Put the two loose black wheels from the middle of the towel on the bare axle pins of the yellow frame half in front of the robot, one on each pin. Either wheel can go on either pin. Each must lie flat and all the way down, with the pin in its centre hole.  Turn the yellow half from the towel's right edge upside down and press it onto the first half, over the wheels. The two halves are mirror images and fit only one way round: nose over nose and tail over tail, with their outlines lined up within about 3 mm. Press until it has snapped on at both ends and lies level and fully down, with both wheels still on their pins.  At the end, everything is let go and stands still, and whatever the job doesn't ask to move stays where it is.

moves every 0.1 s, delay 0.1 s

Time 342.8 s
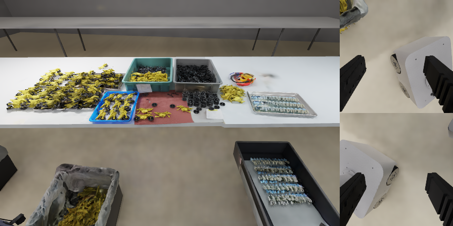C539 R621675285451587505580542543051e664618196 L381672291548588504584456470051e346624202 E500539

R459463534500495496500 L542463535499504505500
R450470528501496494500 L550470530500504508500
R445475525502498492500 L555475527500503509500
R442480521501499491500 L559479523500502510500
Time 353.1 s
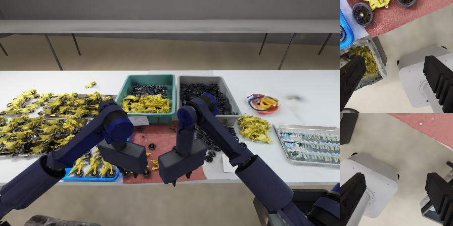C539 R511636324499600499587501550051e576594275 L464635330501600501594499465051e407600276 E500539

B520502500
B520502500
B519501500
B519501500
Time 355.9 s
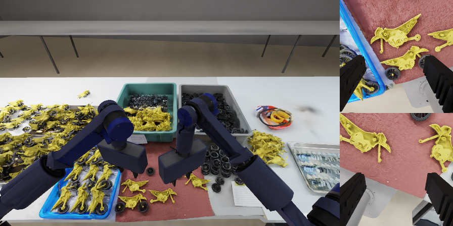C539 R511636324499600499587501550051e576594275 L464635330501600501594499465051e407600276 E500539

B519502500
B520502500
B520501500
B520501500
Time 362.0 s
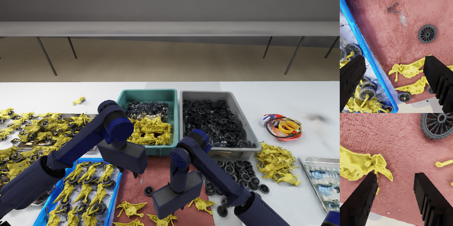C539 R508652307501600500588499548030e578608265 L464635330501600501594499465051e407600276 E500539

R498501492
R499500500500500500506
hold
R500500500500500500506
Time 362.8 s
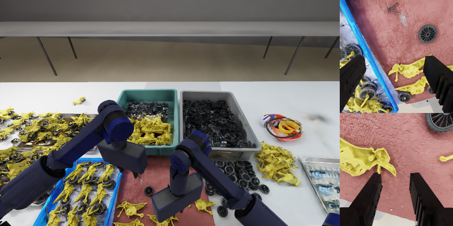C539 R507652304501600499587500549023e578609264 L464635330501600501594499465051e407600276 E500539

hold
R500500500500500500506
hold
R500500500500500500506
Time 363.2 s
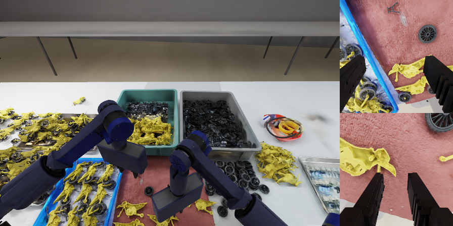C539 R507652304501600499587500549019e578609264 L464635330501600501594499465051e407600276 E500539

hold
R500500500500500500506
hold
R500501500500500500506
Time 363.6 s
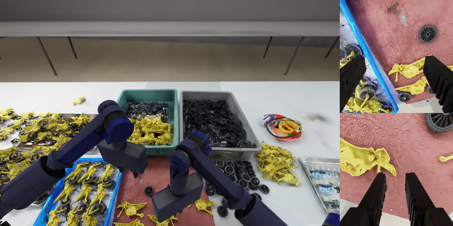C539 R507652304501600499587500549016e578609264 L464635330501600501594499465051e407600276 E500539

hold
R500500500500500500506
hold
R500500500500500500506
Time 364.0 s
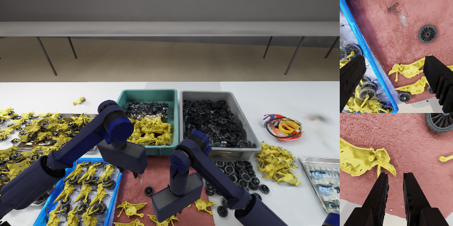C539 R507652304501600499587500549012e578609264 L464635330501600501594499465051e407600276 E500539

hold
R500500500500500500506
hold
R500500500500500500506
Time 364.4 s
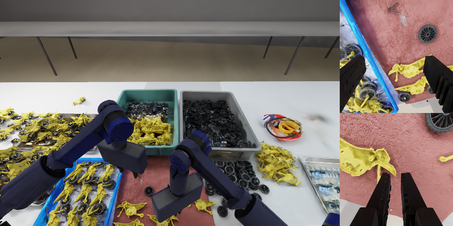C539 R507652304501600499587500549008e578609264 L464635330501600501594499465051e407600276 E500539

hold
R500500500500500500506
hold
R500500500500500500506
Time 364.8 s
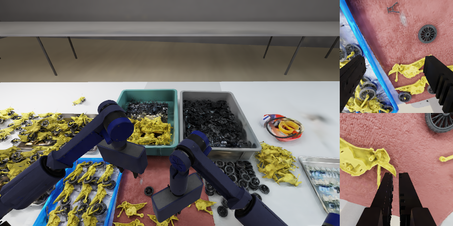C539 R507652304501600499587500549005e578609264 L464635330501600501594499465051e407600276 E500539

hold
R500500500500500500506
hold
R500500500500500500506
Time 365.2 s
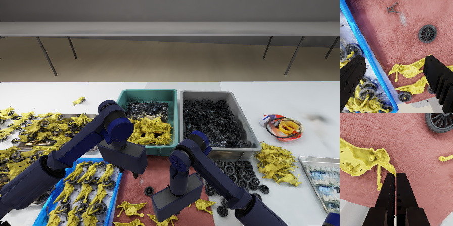C539 R507652304501600499587500549001e578609264 L464635330501600501594499465051e407600276 E500539

hold
hold
R501501507500500500540
R502501515500500501540
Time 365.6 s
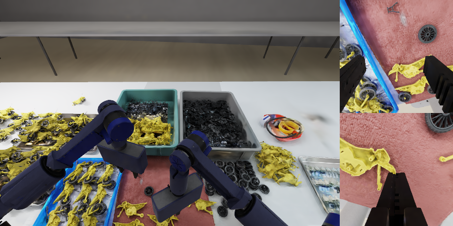C539 R507652305501600499587500549006e578608265 L464635330501600501594499465051e407600276 E500539

R504504525500500501537
R506507532500499500521
R505506530500499500505
R503504526
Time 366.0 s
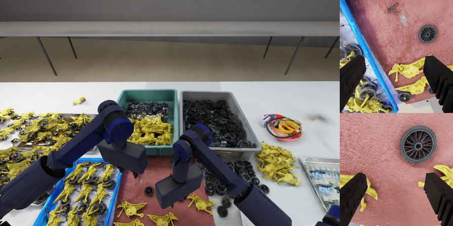C539 R509655316500600499587500549049e578605268 L464635330501600501594499465051e407600276 E500539

R502503518
R502502512
R501501506
R501500502
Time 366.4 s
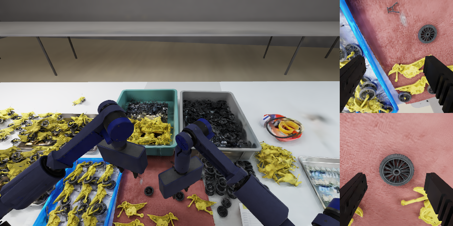C539 R510656322500600499587500549049e577602270 L464635330501600501594499465051e407600276 E500539

hold
hold
R501509498
R502518497
R502517497
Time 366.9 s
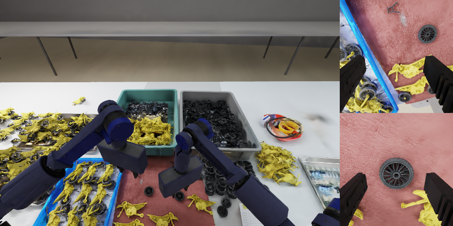C539 R510657323499600500587501549049e577602270 L464635330501600501594499465051e407600276 E500539

R501514499
R500507500
R501502500
R500500500
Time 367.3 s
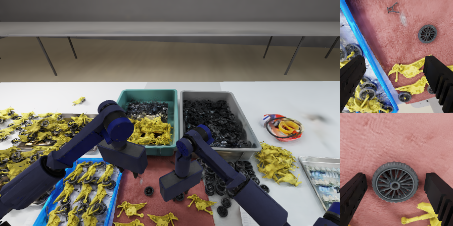C539 R510662322499600499587501549049e578604269 L464635330501600501594499465051e407600276 E500539

hold
R500500500500500500495
R501500500500500499495
R500501500500500499491
R499500500500500500491
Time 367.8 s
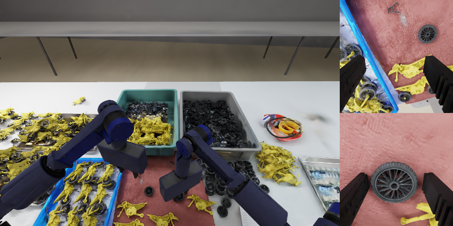C539 R511662322500600500587500549044e578604269 L464635330501600501594499465051e407600276 E500539

R500500500500500500491
R500500500500500500491
R500500500500500500491
R500500500500500500491
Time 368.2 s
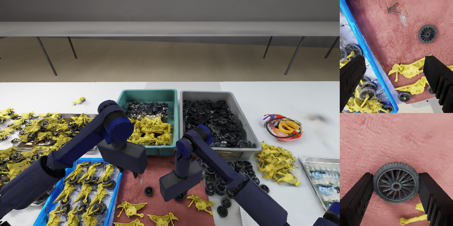C539 R511662322500600500587500549036e578604269 L464635330501600501594499465051e407600276 E500539

R500500500500500500495
R500500500500500500495
R500491500500500500495
R499481501500500501506
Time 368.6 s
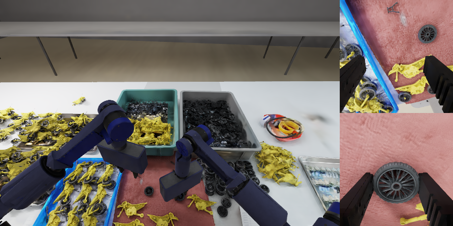C539 R511662322500600500587500549036e578604269 L464635330501600501594499465051e407600276 E500539

R497477491
R496476481
R493486466500501500500
R490496454
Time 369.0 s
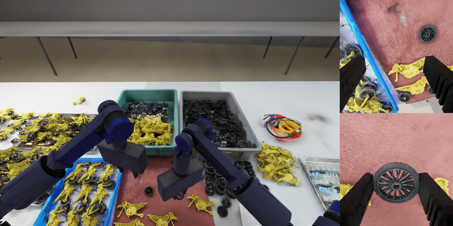C539 R509653319499600501587500549036e578603269 L464635330501600501594499465051e407600276 E500539

R490501453499501499500
R492501457
R493504469
R495509479500500501500
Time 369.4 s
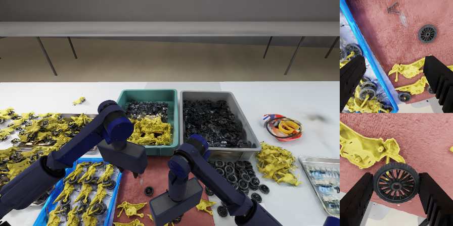C539 R506652299500600499588500547036e577611262 L464635330501600501594499465051e407600276 E500539

R499512490
R502514497500500499500
R502508500
R501502500
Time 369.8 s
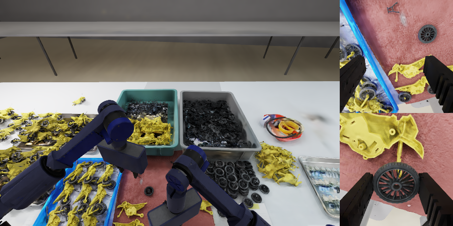C539 R505656295500600499588500547036e578614259 L464635330501600501594499465051e407600276 E500539

hold
hold
L508508498
R501500500500500501500 L515516496
R502503500 L527526493
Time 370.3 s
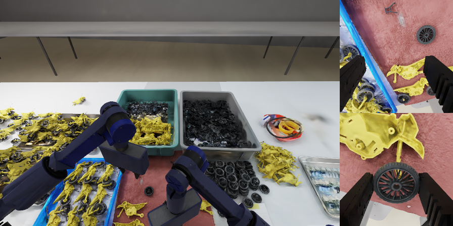C539 R505657295500600499588500547036e578614259 L466637330501600501594500465051e408601275 E500539

R502507500 L536534492
R501505500 L530536492
L520536494
L508527498
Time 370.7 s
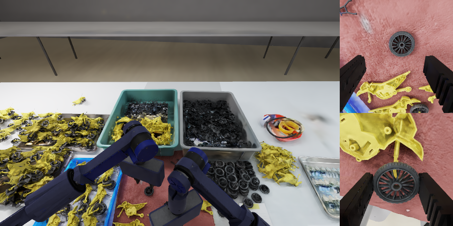C539 R505658295500600500588501547036e579615259 L478650327501600501594499465051e415604272 E500539

L501519500
L499510500
L500503500
L500500500
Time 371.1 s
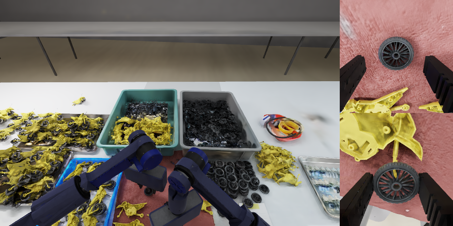C539 R506658295500600499588501547036e579615259 L480657327501600501594499465051e416606270 E500539

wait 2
R498501499
R497502498
R499504499
R501505500
R501504501
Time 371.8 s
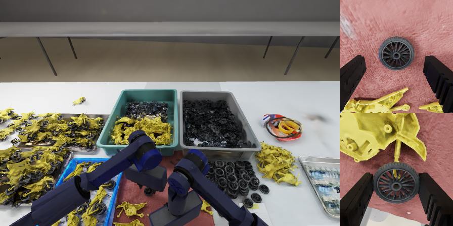C539 R505660295499600499588501547036e579615258 L480657327501600501594499465051e416606270 E500539

R500503501
R499502500
hold
hold
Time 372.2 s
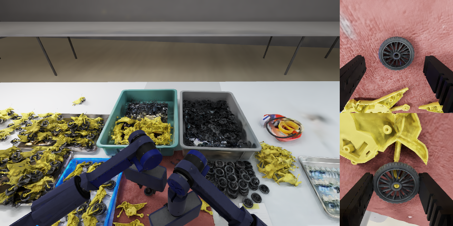C539 R505661295499600499588501547036e579615258 L480657327501600501594499465051e416606270 E500539

hold
R500500500500500499514
R500500500500500499510
hold
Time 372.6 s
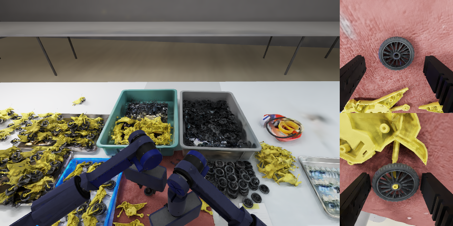C539 R505661295500600499588500547045e579615258 L480657327501600501594499465051e416606270 E500539

hold
hold
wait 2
R499489500
R498479500500500501500
